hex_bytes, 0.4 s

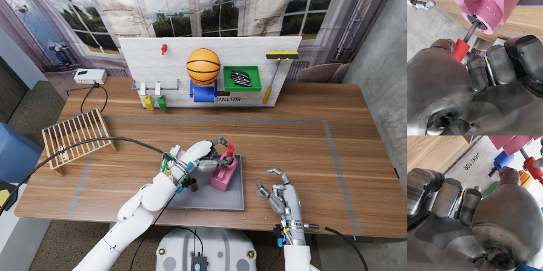R 203 737 279, -68 26 68, -71 0 -71, 46, tips -61 -131 236, -57 -187 238, -27 -138 139, -6 -140 136, 14 -147 129. L 84 678 340, 88 47 4, -4 -1 100, 20, tips -58 141 235, -59 173 237, -27 136 142, -7 138 139, 12 145 130. Camera 853, -1 85 52, 100 1 0

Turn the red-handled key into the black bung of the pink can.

8008008008008008007DF8008008008008008008008008008008008008008008007C68277E42D87F9531FFF800800800800800800800800800800800800800800800
